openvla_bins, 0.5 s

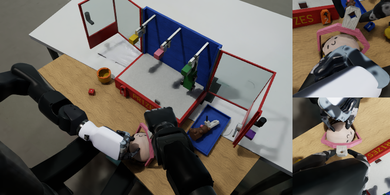R 15 105 748, -17 56 81, -27 -82 51, 25, tips -22 106 164, -24 152 181, -27 98 112, -47 103 114, -63 103 107. L -37 151 789, 64 21 74, 47 65 -60, 32, tips 48 107 158, 49 163 163, 42 111 102, 62 113 95, 78 117 89. Camera 821, 0 -54 -84

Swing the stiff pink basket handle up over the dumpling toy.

117 131 125 129 129 128 0 128 128 128 128 128 128 128 128 128 128 128 128 128 128 128 128 128 128 128 128 128 104 128 128 128 128 128 128 128 128 128 128 128 128 128 128 128
